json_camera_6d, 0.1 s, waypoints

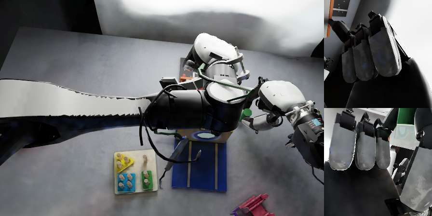R 224 16 738, -86 14 48, -8 91 -41, 21, tips 46 95 67, 50 47 71, 28 75 5, 41 72 -10, 52 72 -28. L 101 -50 647, 34 41 85, 10 -91 40, 42, tips 34 -105 75, 36 -36 77, 22 -73 10, 36 -72 -4, 50 -71 -18. Camera 731, 0 -41 -91
{"right": {"position": [0.224, 0.016, 0.738], "rotation": [0.495, 0.395, 0.774, -0.083, 0.908, -0.410], "gripper": 0.021, "thumb": [0.046, 0.095, 0.067], "index": [0.050, 0.047, 0.071], "middle": [0.028, 0.075, 0.005], "ring": [0.041, 0.072, -0.010], "little": [0.052, 0.072, -0.028]}, "left": {"position": [0.101, -0.050, 0.647], "rotation": [-0.936, 0.053, 0.347, 0.098, -0.910, 0.404], "gripper": 0.042, "thumb": [0.034, -0.105, 0.075], "index": [0.036, -0.036, 0.077], "middle": [0.022, -0.073, 0.010], "ring": [0.036, -0.072, -0.004], "little": [0.050, -0.071, -0.018]}}

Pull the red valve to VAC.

{"right": {"position": [0.224, 0.016, 0.738], "rotation": [0.496, 0.393, 0.774, -0.086, 0.909, -0.407], "gripper": 0.000, "thumb": [0.046, 0.095, 0.067], "index": [0.050, 0.047, 0.071], "middle": [0.028, 0.075, 0.005], "ring": [0.041, 0.072, -0.010], "little": [0.052, 0.072, -0.028]}, "left": {"position": [0.095, -0.039, 0.671], "rotation": [-0.938, 0.062, 0.341, 0.088, -0.908, 0.409], "gripper": 0.048, "thumb": [0.034, -0.103, 0.075], "index": [0.036, -0.037, 0.077], "middle": [0.022, -0.073, 0.010], "ring": [0.036, -0.072, -0.004], "little": [0.050, -0.071, -0.018]}}
